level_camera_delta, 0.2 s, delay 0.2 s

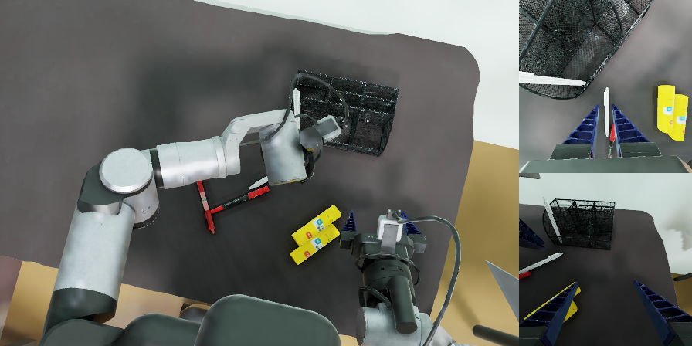R 246 1188 92, 4 60 80, 100 -1 -4, 103. L 77 1213 218, 19 97 12, 50 1 -87, 27. Camera 1278, 0 99 15, 100 0 0

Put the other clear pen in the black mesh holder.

L501507496496502505501
